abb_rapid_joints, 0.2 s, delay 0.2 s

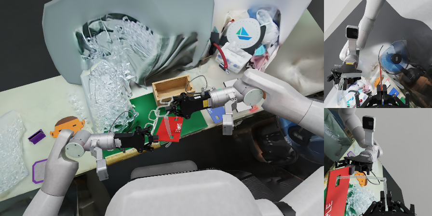R joints 78 67 -97 -109 23 -48 19, 318 -33 313, -7 99 -10, 56 12 82, 4. L joints 3 45 16 -116 -22 -37 -59, 245 22 256, -11 -99 5, -69 4 -72, 3. Camera 119 20 844, 37 -5 -93, -15 -99 0
T_ROB_R: MoveAbsJ [78.4,67.2,-97.3,-109.3,22.6,-47.5,19.2], vmax, fine, tool0;
T_ROB_R: g_MoveTo 3.5;
T_ROB_L: MoveAbsJ [2.8,45.5,16.4,-116.5,-22.3,-37.4,-59.1], vmax, fine, tool0;
T_ROB_L: g_MoveTo 2.5;

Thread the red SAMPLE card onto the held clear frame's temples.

T_ROB_R: MoveAbsJ [70.9,69.9,-97.4,-110.7,19.3,-49.0,13.1], vmax, fine, tool0;
T_ROB_R: g_MoveTo 0.0;
T_ROB_L: g_MoveTo 0.0;
